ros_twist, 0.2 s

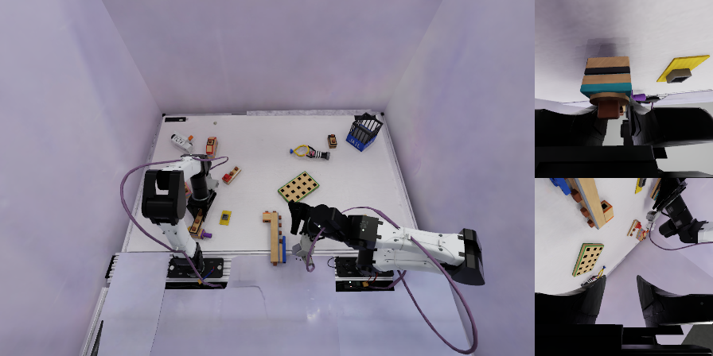R 159 -59 176, 45 65 -61, 0 68 73, 61. L 190 311 34, -34 5 -94, -21 -98 2, 32. Camera -178 27 953, 51 1 -86, 0 -100 -2

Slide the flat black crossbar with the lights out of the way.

right_twist: {linear: {x: 0.000, y: 0.000, z: 0.000}, angular: {x: 0.00, y: 0.00, z: 0.00}}
right_gripper: {position: 0.062}
left_twist: {linear: {x: 0.000, y: 0.002, z: -0.001}, angular: {x: 0.01, y: -0.01, z: 0.00}}
left_gripper: {position: 0.070}
